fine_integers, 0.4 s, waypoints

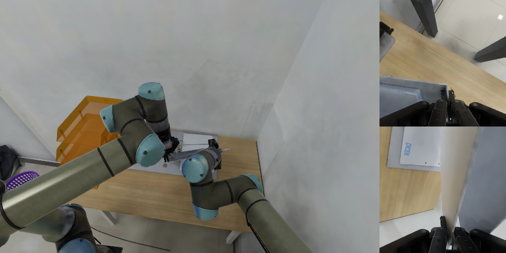R 432 -162 324, 71 -33 -62, 70 31 65, 5. L 349 60 351, -12 -11 -99, -46 89 -4, 4. Camera -62 -56 986, 69 4 -73, 10 -99 4
43230,-16196,32356,14464,17240,2861,531,34876,5994,35054,7021,-29158,1163,433

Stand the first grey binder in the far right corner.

50278,-16599,38272,12214,20581,1389,0,37789,3436,40580,9268,-25852,2230,2
